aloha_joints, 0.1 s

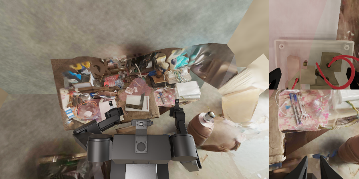R joints 2 21 4 -114 -19 -12 68, 398 -279 130, 66 1 -75, 0 -100 -1, 19. L joints 27 -33 -62 108 31 83 -78, 374 216 80, 33 13 -94, 38 -92 1, 98. Camera -184 15 1275, 56 2 -83, 1 -100 -2
[0.478, -0.582, -1.082, 1.889, 0.536, 1.452, -1.364, 0.98, 0.027, 0.373, 0.066, -1.983, -0.327, -0.207, 1.184, 0.19]

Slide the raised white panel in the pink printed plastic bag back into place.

[0.577, -0.610, -1.135, 1.892, 0.415, 1.560, -1.550, 1.00, 0.027, 0.373, 0.066, -1.983, -0.327, -0.207, 1.184, 0.20]
